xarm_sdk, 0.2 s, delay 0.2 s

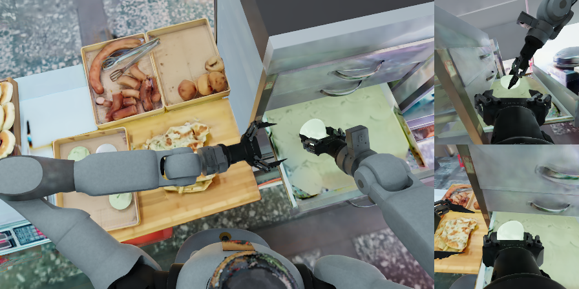R 407 -234 392, 63 21 -75, 32 -95 0, 69. L 369 -139 419, 31 -93 -22, -94 -26 -21, 101. Camera 91 46 1241, 31 0 -95, -1 -100 0
right.set_servo_cartesian([407.0, -234.0, 391.9, 179.7, -41.5, 18.6])
right.set_gripper_position(575)
left.set_servo_cartesian([368.6, -139.5, 419.3, -136.4, -72.5, -116.7])
left.set_gripper_position(840)

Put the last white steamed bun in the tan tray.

right.set_servo_cartesian([406.9, -233.7, 392.1, 179.7, -41.5, 18.7])
right.set_gripper_position(563)
left.set_servo_cartesian([385.5, -187.9, 408.6, -136.5, -72.3, -116.5])
left.set_gripper_position(793)
